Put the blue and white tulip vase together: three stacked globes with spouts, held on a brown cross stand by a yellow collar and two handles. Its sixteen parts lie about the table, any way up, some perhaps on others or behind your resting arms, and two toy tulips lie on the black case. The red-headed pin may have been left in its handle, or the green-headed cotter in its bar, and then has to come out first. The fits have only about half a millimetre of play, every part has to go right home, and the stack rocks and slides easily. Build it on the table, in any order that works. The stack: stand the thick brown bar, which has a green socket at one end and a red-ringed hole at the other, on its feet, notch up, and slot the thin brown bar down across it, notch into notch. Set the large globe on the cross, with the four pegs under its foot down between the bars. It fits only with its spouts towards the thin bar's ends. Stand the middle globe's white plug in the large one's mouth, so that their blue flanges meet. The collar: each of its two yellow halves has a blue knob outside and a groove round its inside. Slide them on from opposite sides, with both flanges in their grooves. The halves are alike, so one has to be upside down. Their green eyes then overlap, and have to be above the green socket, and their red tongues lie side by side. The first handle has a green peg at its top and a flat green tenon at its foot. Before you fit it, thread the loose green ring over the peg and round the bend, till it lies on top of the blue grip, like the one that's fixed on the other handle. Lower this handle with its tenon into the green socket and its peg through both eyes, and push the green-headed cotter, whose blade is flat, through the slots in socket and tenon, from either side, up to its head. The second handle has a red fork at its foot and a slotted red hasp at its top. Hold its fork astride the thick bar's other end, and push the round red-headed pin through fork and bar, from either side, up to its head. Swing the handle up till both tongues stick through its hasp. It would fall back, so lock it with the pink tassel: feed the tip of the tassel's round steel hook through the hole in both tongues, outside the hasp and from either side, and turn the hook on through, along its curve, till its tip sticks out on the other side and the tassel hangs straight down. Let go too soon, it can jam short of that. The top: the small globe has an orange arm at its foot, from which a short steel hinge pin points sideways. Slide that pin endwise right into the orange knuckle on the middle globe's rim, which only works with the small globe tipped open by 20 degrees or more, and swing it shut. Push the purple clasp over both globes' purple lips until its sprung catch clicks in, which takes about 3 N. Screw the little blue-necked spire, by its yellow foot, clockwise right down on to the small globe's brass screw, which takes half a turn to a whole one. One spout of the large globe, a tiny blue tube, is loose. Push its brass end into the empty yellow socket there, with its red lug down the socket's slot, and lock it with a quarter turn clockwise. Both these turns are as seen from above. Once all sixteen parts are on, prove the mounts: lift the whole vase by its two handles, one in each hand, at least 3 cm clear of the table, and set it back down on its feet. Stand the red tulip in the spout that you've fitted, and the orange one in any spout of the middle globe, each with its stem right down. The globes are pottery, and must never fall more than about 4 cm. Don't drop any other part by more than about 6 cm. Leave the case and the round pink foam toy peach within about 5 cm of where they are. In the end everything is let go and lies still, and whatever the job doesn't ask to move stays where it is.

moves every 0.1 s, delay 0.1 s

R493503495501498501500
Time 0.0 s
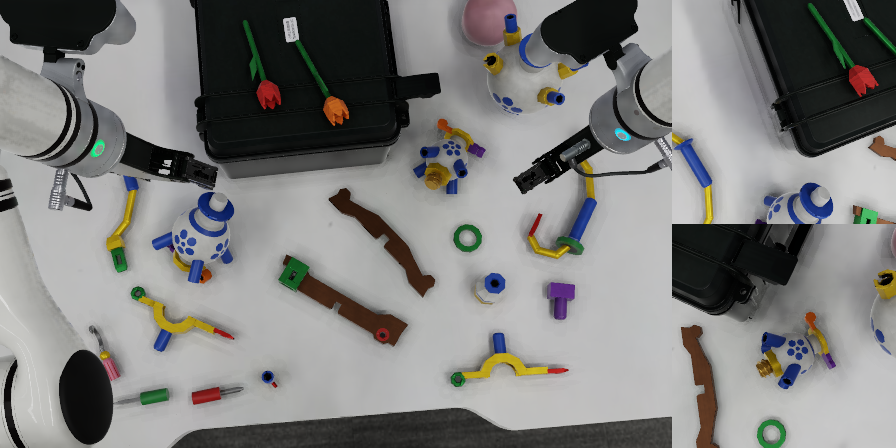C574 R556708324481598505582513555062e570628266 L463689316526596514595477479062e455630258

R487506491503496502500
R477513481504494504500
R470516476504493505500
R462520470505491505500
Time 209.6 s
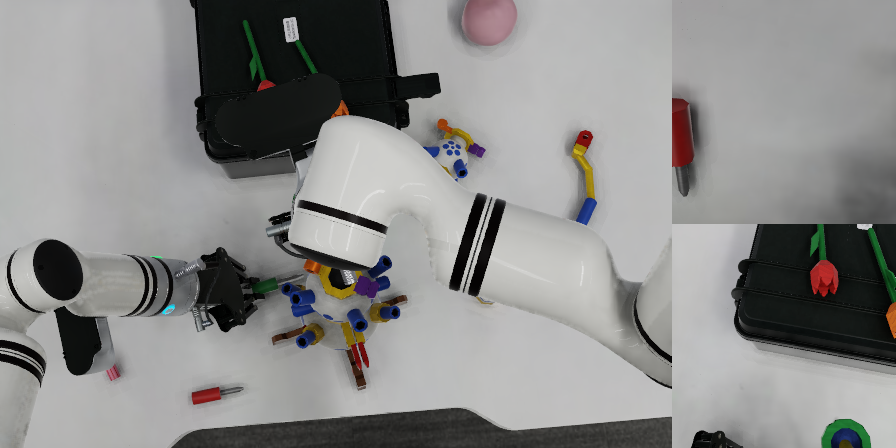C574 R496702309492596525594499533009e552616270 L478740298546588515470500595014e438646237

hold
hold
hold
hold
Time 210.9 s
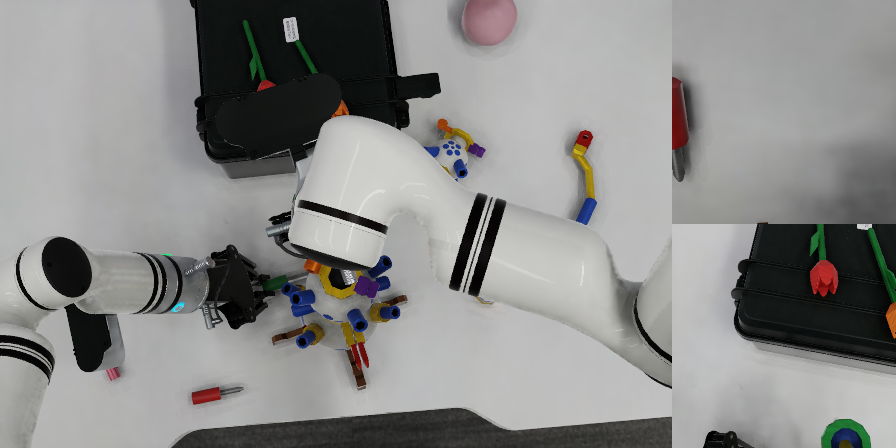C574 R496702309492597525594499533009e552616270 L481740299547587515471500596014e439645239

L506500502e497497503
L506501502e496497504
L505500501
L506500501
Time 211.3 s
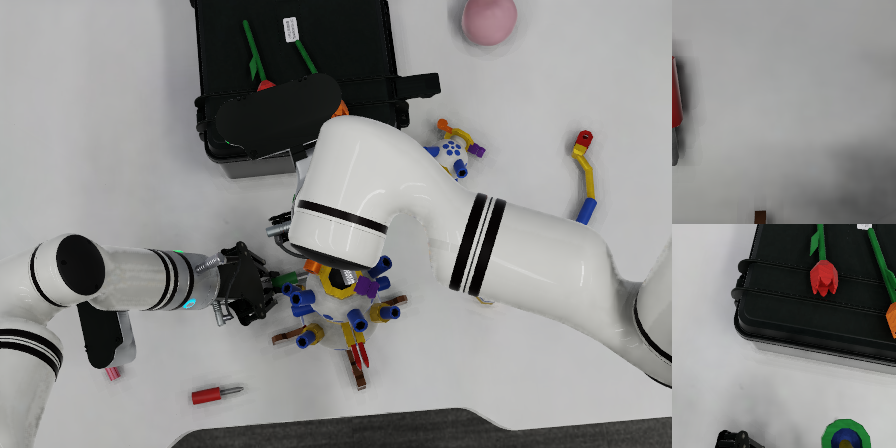C574 R496702309492597525594499533009e552616270 L484740300547587515470499596014e439644240

L507500501
L508500501
L507501501
L507501501
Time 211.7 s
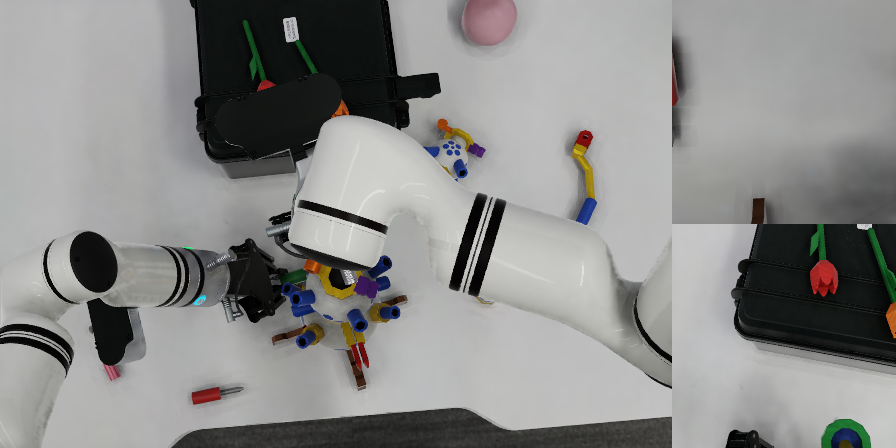C574 R496702309492597525594499533009e552616270 L486740301547587515470499595014e441644241

L507500501
L507500501
L507501501
L504501500e497497504
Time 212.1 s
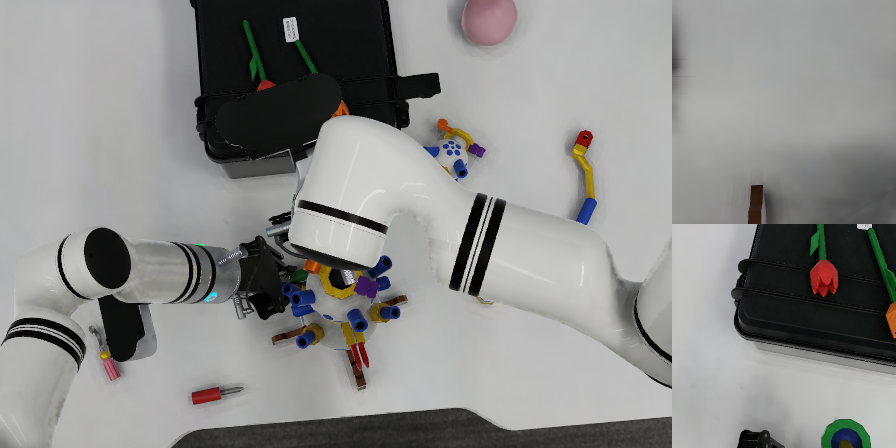C574 R496702309492597525594499533009e552616270 L489740302547587515470499596014e442644242

Le495498502
hold
hold
hold
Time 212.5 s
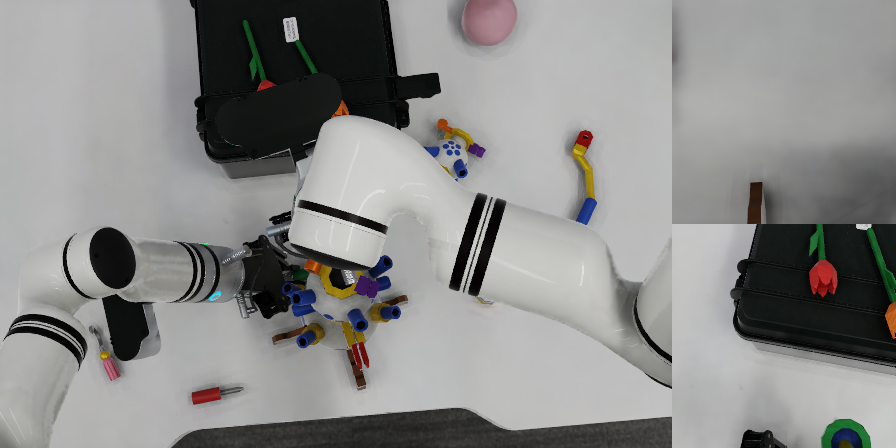C574 R496702309492596525594499533009e552616270 L489741302547587515470499596014e442643243

L501500499500500500516
L501500499500500500516
L500500500500500500514
hold
hold
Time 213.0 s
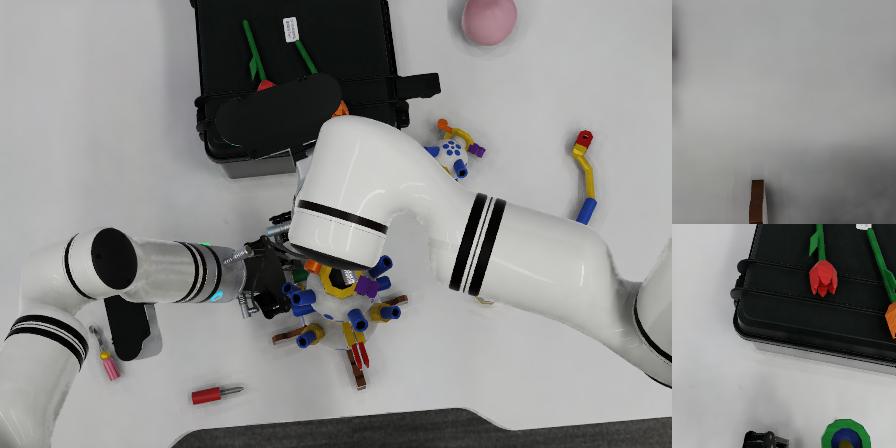C574 R496702309492596525594499533009e552616270 L490740302547587515471499596028e441643243

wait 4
L497494499
L494489498
L489485496
L487483495
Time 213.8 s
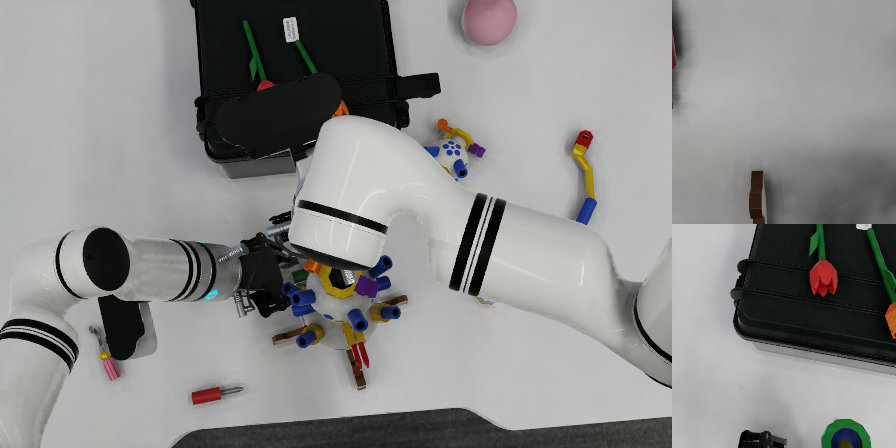C574 R496702309492596525594499533009e552616270 L489737301548587516470499595029e439644241

L491490497
L495499497
L499501498
hold
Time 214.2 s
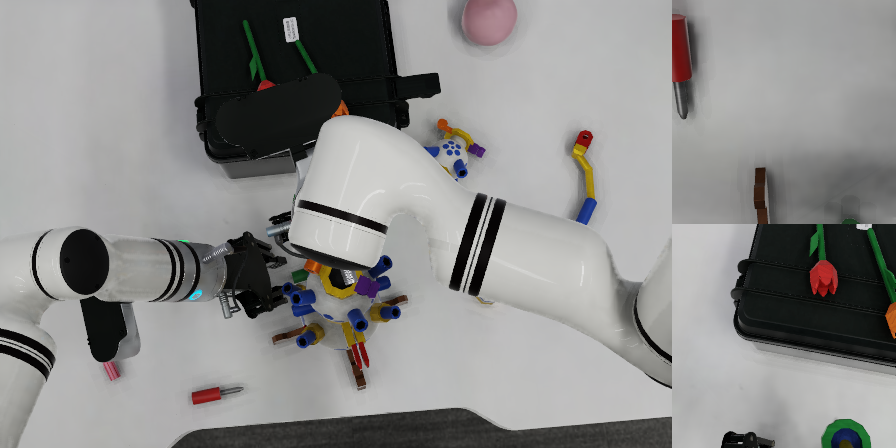C574 R496702309492596525594499533009e552616270 L486733301547587516470499596029e435644238

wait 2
L497499500500495499500
L495497501500490497500
L491496502501485495500
L489494504501481494500
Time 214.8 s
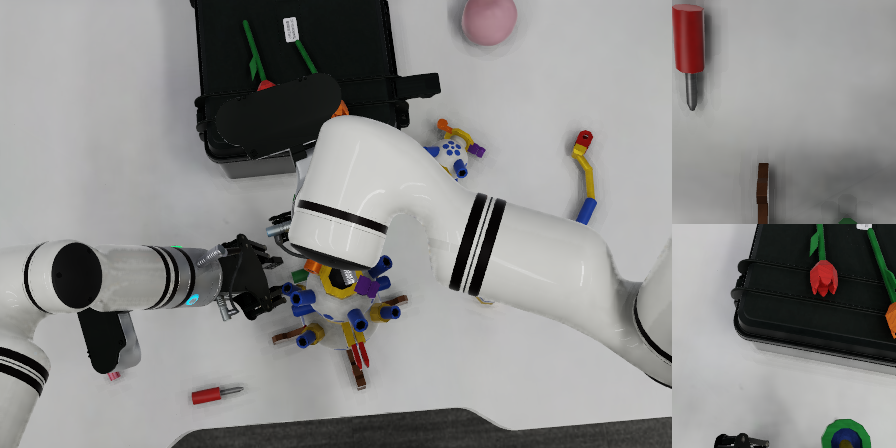C574 R496702309492596525594499533009e552616270 L485732301548585520461500592029e434646234

L487493504501477492500
L487491505501474489500
L486491504501474487500e495507461
L486491504501474487500e496505463
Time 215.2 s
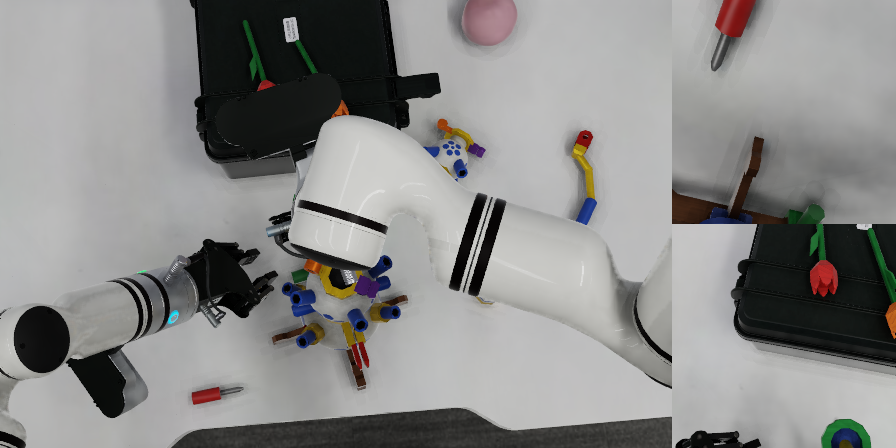C574 R496702309492596525594499533009e552616270 L480729303549578538433506574029e433650220

L484490504501475486500
L485490504501476484500
L485490505501476482500
L486490505501476482500
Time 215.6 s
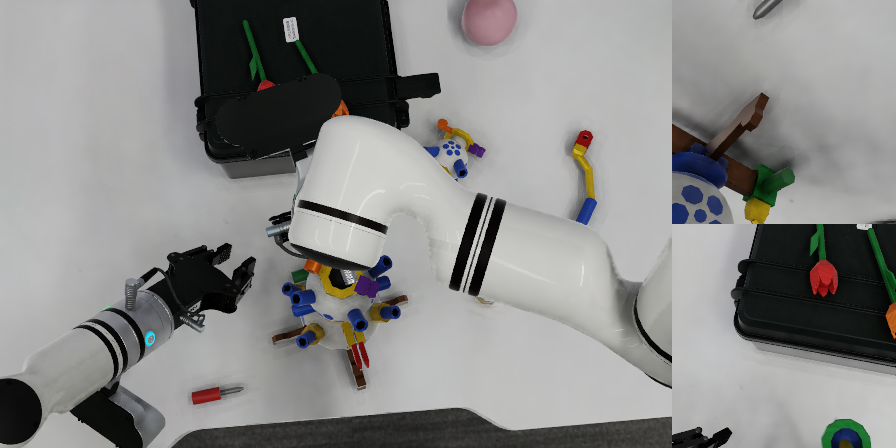C574 R496702309492596525594499533009e552616270 L474724304548567557414521547029e434652207

L485490505501477481500e504499479
L486490504501479480500e503499483
L484492503500481481500
L487492504501483482500
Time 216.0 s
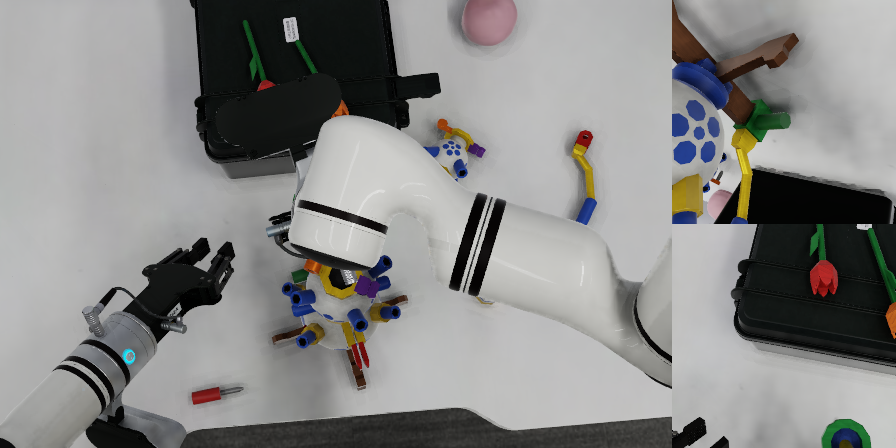C574 R496702309492596525594499533009e552616270 L468720306544552573413544521029e438652199

L492493503501487484500
L493494502501489486500e502500498
L494495502501492489500e496499499
L493498501500494491500
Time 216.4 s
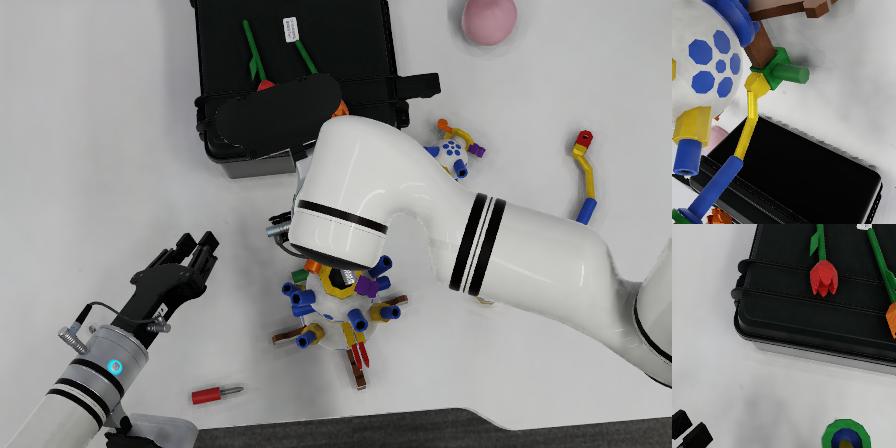C574 R496702309492596525594499533009e552616270 L464717307540541582421561508029e442653197

L496499501500497496500
L500498501
hold
hold
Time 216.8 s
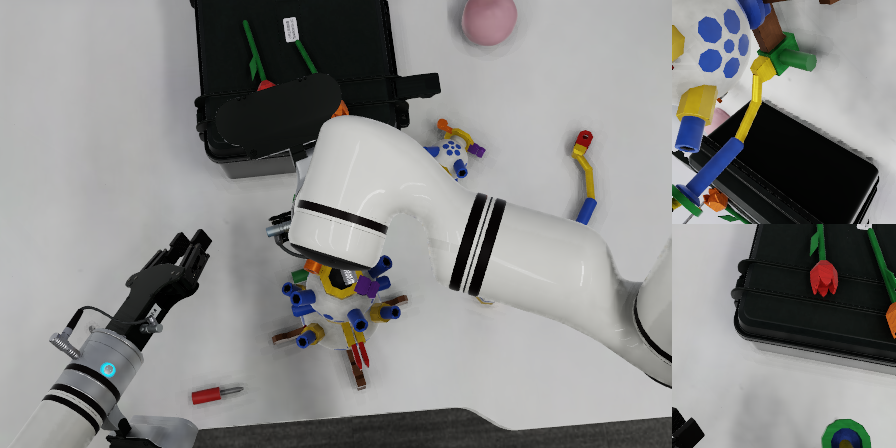C574 R496702309492596525594499533009e552616270 L463717307539539583424565506029e442652197

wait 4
R500500500500500500517 L499502497497500496500
R500500500500500500517 L497503493493499493500
R500500500500500500514 L494505489489499490500
L493506486487499488500
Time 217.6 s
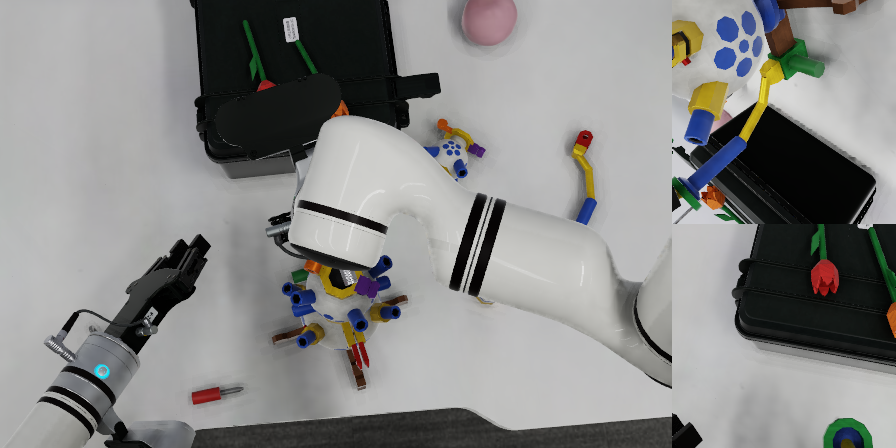C574 R496702308492597525594499533023e552615270 L463718305542541581430572499029e439652196

R501494499 L491508482484499487500e465489500
R501488497 L492506481482498484500e463487502
R503481497e507486507 L488507480480497485500
R504477497e508483508 L489508480479497485500
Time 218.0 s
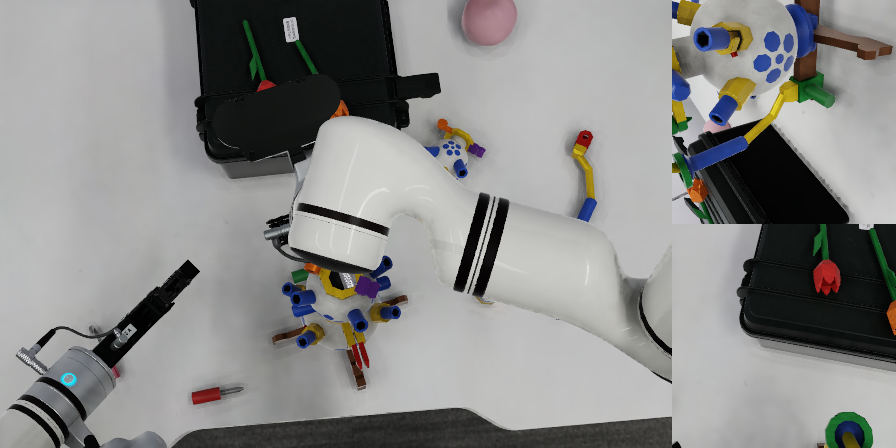C574 R496699307492597524594500533025e553614271 L460721298549549572450584477029e426648196

R511481505501501500500 L491507480479496486500
R518488512501503499500 L490507480479496487500
R529489518501506498500 L491507479478496488500
R533486521502507498500 L490507480478495488500
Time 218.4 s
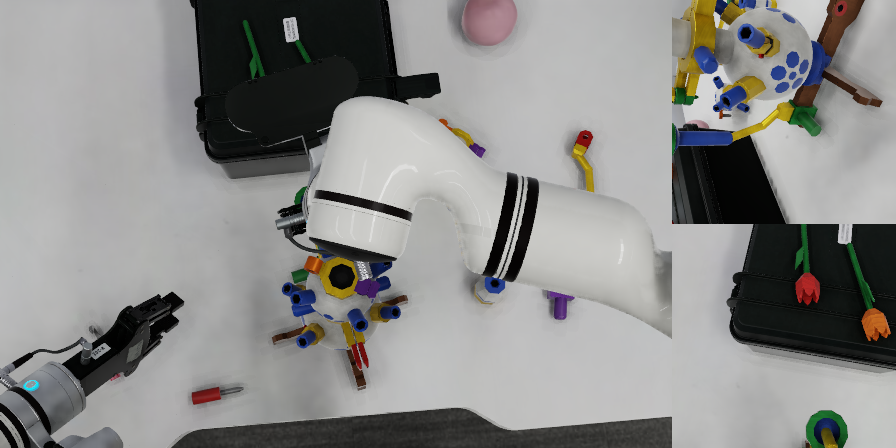C574 R500693308493597525595499531025e557610273 L457724289557557559473581448029e416643199

R542484526503509498500 L490507480478494489495
R547482529503510498500 L490507480477493489495
R553485528503512498500 L491507481477494491500
R554489525503513498500 L491507481476494491500
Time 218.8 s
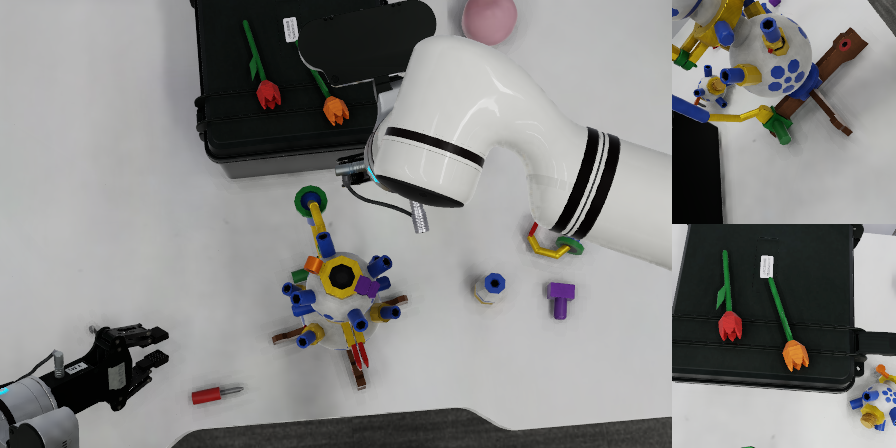C574 R515687319498596529598497519025e566607275 L453728279563564545493562421025e409638205

R555498519503514497500 L491506481476493492500
R555505514504515497500e526512493 L491506481477492493500e498497516
R554514505504515496500e526519490 L492505483479494495500e501499515
R553521499504516496500 L493505485481494496500
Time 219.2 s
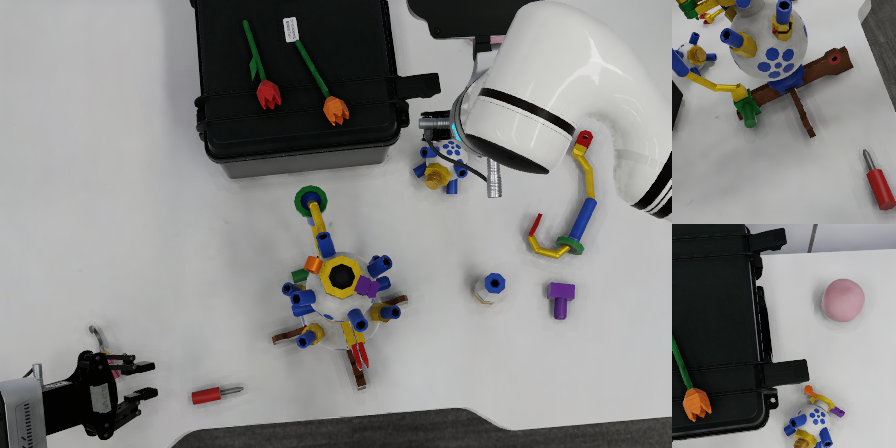C574 R535686326506594534600494499025e576609274 L450731271567568529510531405025e407636212

R547526493504515496500 L496503489485495497500
R544529491504515496500 L496504489486496498500
R536536484503514497500 L497502492489497498500
R529540479503512497500 L498501495492498498500
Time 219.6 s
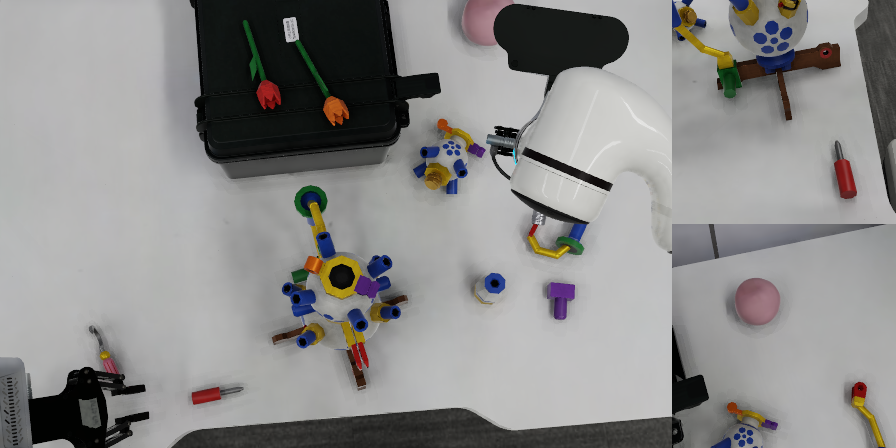C574 R553697325519591537597490476025e584617270 L448733265568570518518508402025e407636218

R520543473502510498500 L500500497496499499500
R515544472502509498500 L502499500
R511541472502508498500e496533477
R509537475502507498500e494530477 L498500500
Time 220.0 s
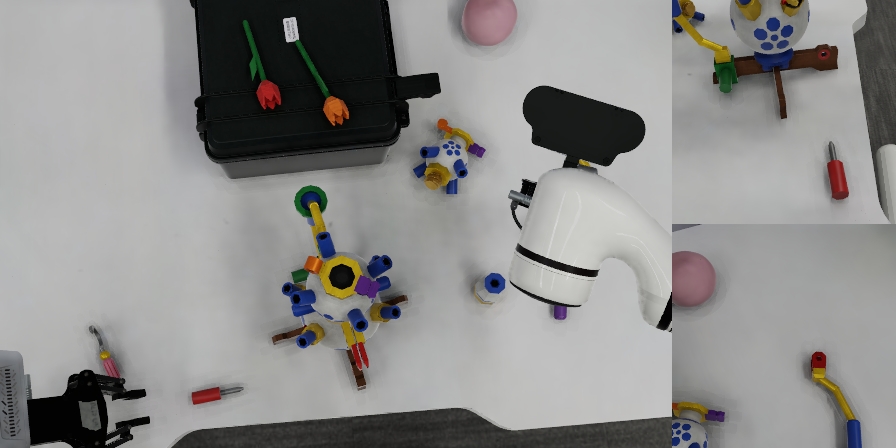C574 R562713316527589538592488462025e586627263 L448733264569570516520503402025e408636220

R507532477501506498500
R506527480501505499500
R504519487501504499500
R505516489
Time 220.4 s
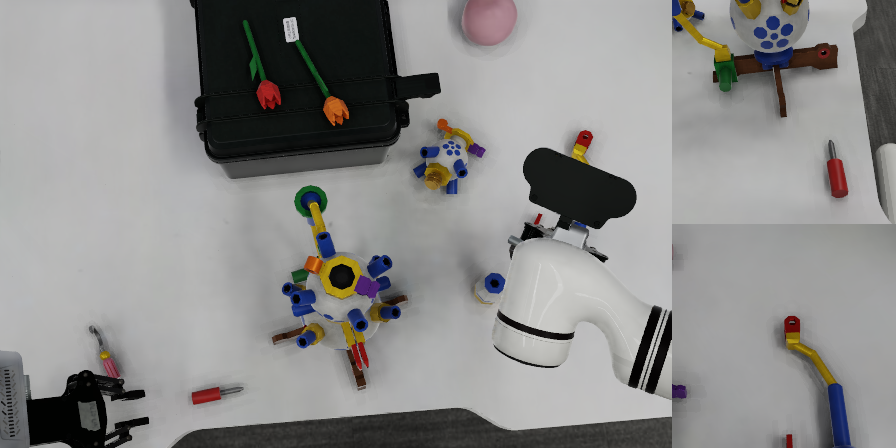C574 R565725308532587538588488454025e584636256 L448733264569570516520503402025e408636220

R502508495
R502503497
hold
R502500500
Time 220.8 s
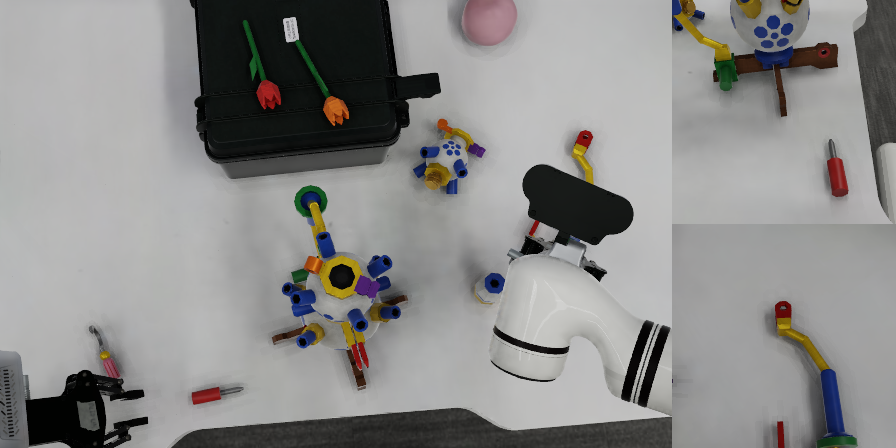C574 R565728306532587537587487453025e583637255 L448733264569570516520503402025e408636220

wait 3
R505503505 L507501502
R509507511500501498500 L515503503
R511510517 L522506503499500500500
R509511519500500499500 L524507502
R509513517 L524508503499500500500
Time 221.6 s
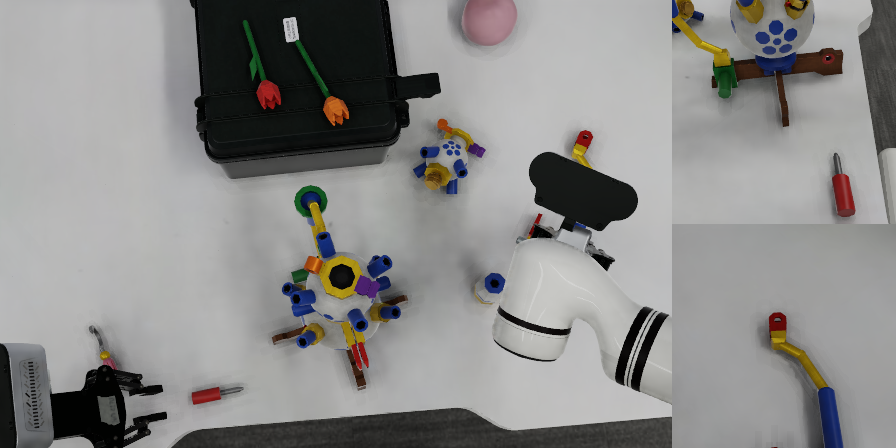C574 R570731310535586537587485452025e581637256 L454734266569571515520501402025e409637220

R508514515499500499500 L522510503
R505515511 L518511503
R503513509 L514511503
R501511505 L510510502
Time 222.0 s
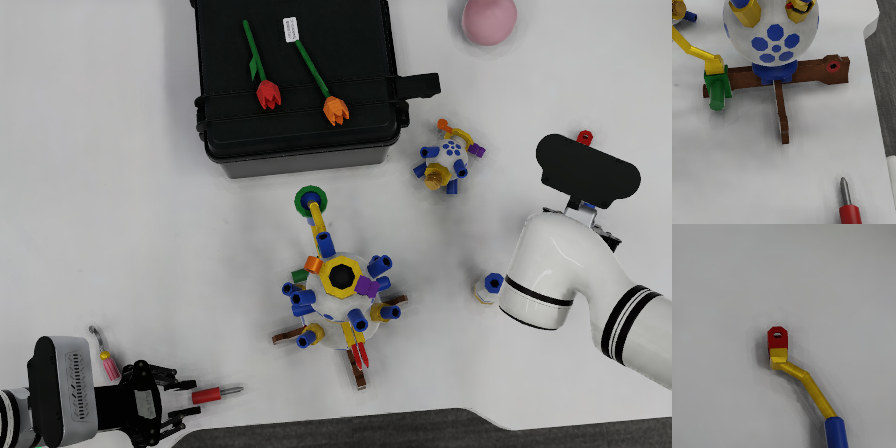C574 R574737316537586536586483452025e577637257 L462738267569571515520501402025e413639221

R501509504 L509507502
R498505502 L505504502
R497502501 L502501502
R497500501500500501475 L501500501500499500475
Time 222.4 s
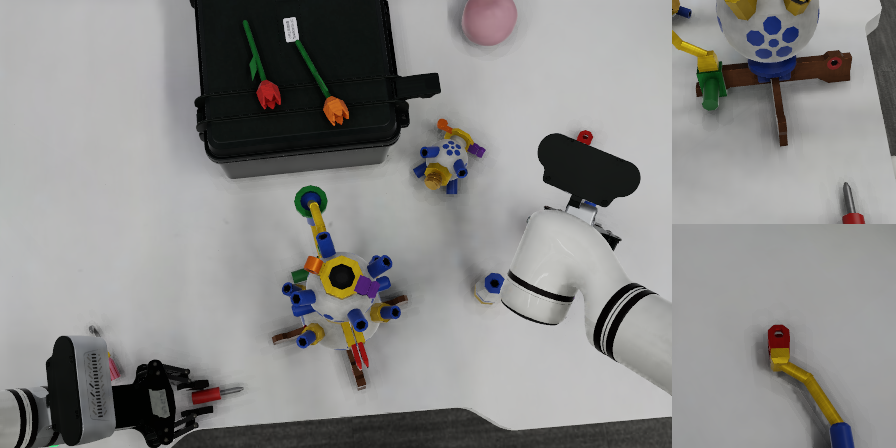C574 R575740317536586536586483452025e575638257 L464741267569571515520500402025e416641223

R498500501500500500475 L501499501500500500475
R498500501500500500486 L499501500500500500487
R498500501500500500487 L499501500500500500488
R498500500500500501487 L501500500500500500488
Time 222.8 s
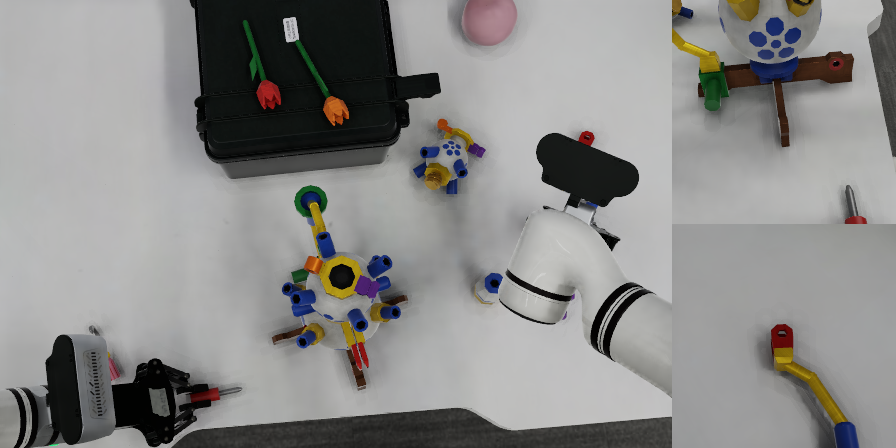C574 R575740317537586536586483452014e574638257 L464741268569571515521500402013e416641223

R498500500
hold
L499501499
hold
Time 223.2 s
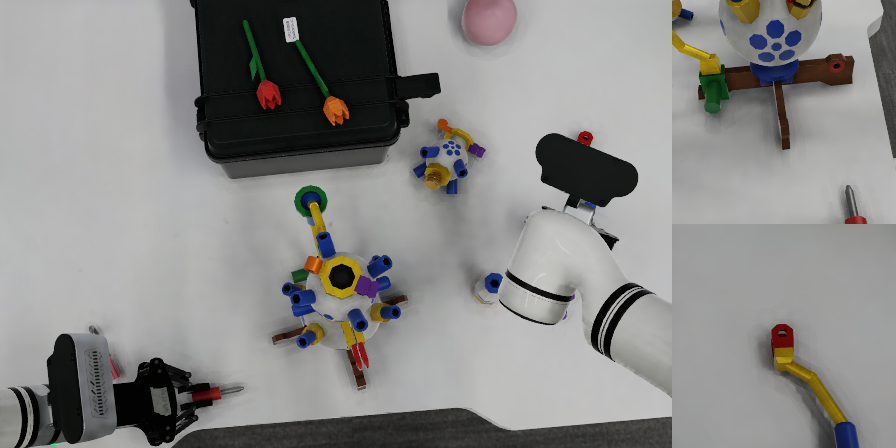C574 R574740317536586536586484452014e575637257 L464741268569571515520500402013e415641222

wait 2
R500489500 L500492500
R500479499 L501483500
R506474489499502506490 L515484500500498501490
R510474478497504511490 L528489499500497501490
R518477467495506514490 L538495498501497500490
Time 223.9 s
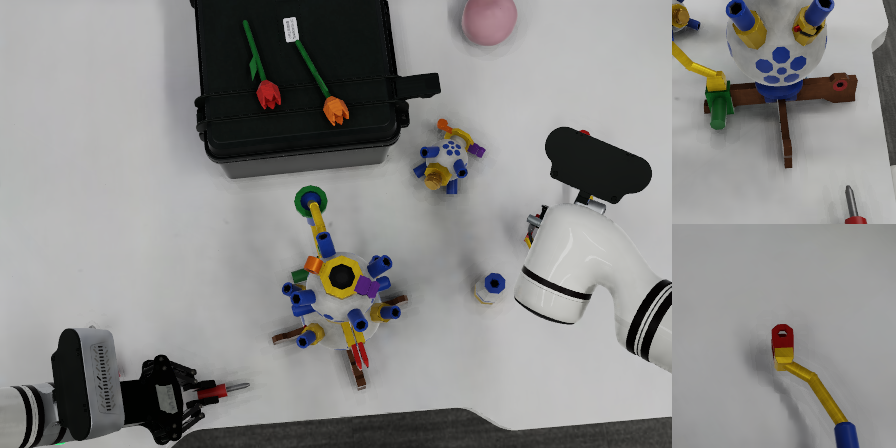C574 R572732314530589534587489452014e585635256 L469735268569571516523499403013e411639218

R517481462494506516490 L537502500501496500490
R511484459492507518490 L535504500501497500490
R505484459492508519490 L530503500
R493484462491509519490e529493469 L523502500501499500490
